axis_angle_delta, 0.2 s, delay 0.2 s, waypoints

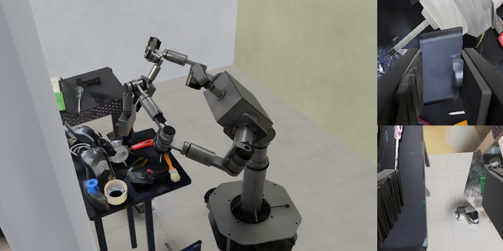R 680 -249 150, 55 12 -83, 21 -98 0, 59. L 741 62 154, 10 -6 -99, -35 -94 2, 24. Base. Camera 735 1565 1246, -16 -81 -56, -98 20 0

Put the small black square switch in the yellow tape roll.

right position: 0.0 0.0 0.0; rotation: -0.72 0.13 0.68 0.7; gripper: 5.9
left position: 5.3 12.2 -0.9; rotation: -0.10 0.08 -0.99 8.8; gripper: 1.2
